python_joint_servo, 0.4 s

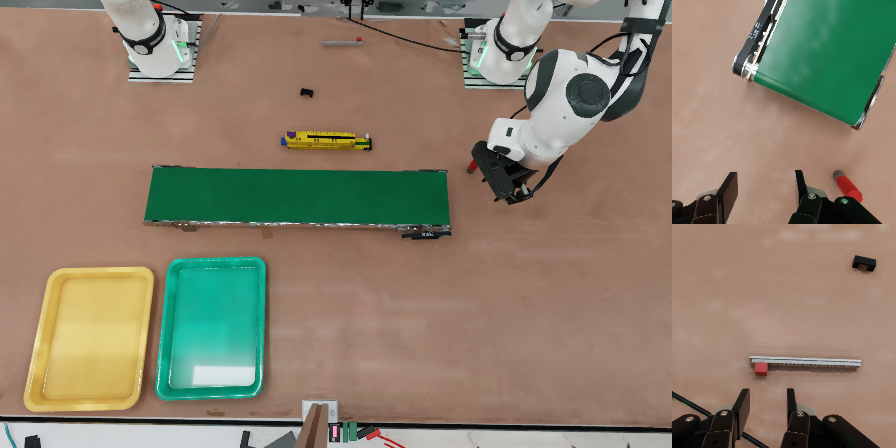R joints 130 45 -18 -93 -23 115 126, -144 80 58, 61 -2 -79, 3 -100 4, 35. L joints -34 -1 20 -137 -3 138 53, 482 396 168, 2 -4 -100, -91 -42 0, 52. Camera 865 19 1036, -32 1 -95, -1 100 1
right.servo_j([2.267, 0.780, -0.316, -1.619, -0.399, 2.015, 2.202])
right.gripper.move(0.035)
left.servo_j([-0.590, -0.018, 0.348, -2.394, -0.049, 2.409, 0.933])
left.gripper.move(0.052)

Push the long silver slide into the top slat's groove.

right.servo_j([2.278, 0.812, -0.342, -1.616, -0.441, 2.042, 2.250])
left.servo_j([-0.581, 0.032, 0.357, -2.341, -0.020, 2.377, 0.925])
